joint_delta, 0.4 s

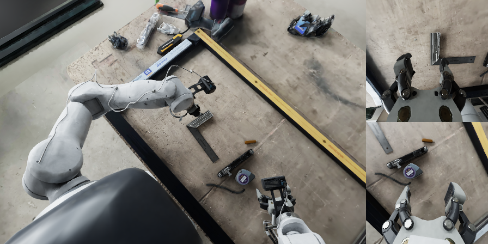R joints -67 -43 84 -118 -31 -29 80, 437 -231 143, 46 43 -78, 81 -56 17, 89. L joints 37 -49 -44 -106 38 35 -87, 467 193 108, 35 -9 -93, -17 -98 3, 67. Camera 207 -10 945, 21 22 -95, 73 -68 0

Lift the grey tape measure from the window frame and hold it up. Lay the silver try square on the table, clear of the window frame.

R701505263578558470580499 L400418636638459531497499
